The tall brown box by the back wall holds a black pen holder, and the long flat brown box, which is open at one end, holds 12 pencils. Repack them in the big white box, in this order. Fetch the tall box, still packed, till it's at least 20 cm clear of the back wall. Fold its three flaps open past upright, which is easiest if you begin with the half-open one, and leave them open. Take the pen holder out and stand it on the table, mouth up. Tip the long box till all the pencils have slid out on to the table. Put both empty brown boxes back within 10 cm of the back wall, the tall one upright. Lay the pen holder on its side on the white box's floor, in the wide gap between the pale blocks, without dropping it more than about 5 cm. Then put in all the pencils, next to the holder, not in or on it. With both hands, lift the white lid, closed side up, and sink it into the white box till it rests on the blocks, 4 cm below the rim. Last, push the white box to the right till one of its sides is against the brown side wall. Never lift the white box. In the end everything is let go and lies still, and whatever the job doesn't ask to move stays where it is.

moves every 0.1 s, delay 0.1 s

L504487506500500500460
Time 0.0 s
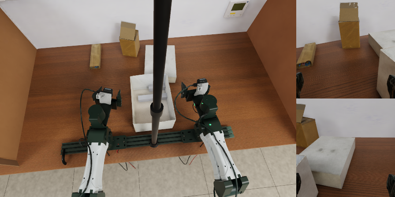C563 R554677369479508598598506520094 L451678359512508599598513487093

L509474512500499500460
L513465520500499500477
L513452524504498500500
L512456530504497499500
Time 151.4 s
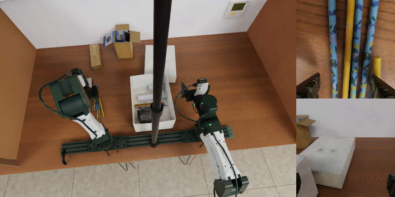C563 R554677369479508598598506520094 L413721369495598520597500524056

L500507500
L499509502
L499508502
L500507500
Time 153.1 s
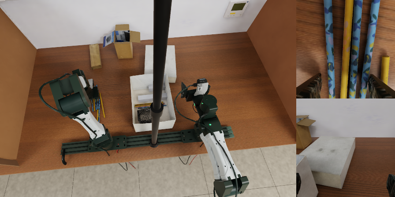C563 R554677369479508598598506520094 L413723369495598520597500524051

L500500500500500500485
L500500500500500500485
L500500500500500500485
L500500500500500500485
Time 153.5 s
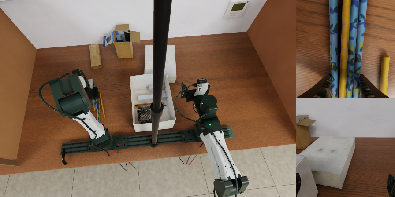C563 R554677369479508598598506520094 L413723369495598520597500524029

L500500500500500500485
L500500500500500500485
L500500500500500500492
L500500500500500500492
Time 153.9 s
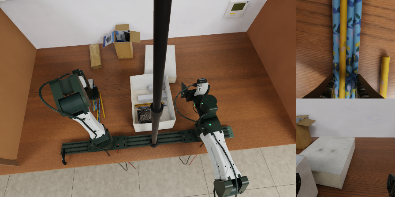C563 R554677369479508598598506520094 L413723369495598520597500524025

L500500500500500500492
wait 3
L500497500
L500494500
L500487500
L500480500
L499480502
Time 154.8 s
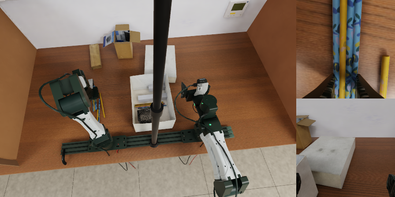C563 R554677369479508598598506520094 L413723368496598519597500524025

L497481508503500501490
L495483511505500502490
L495483512505500502490
L495483511505500502490
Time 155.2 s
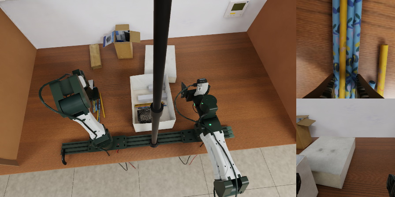C563 R554677369479508598598506520094 L414723366497599516597499524025

L495483511505500502490
L496485511505500502490
L497490507503500501490
L499496503
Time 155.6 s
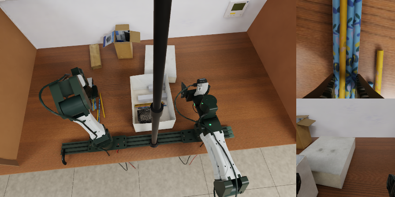C563 R554677369479508598598506520094 L413719368495598519597500524025

hold
hold
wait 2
L516484497501508500505
L532468494501516500500
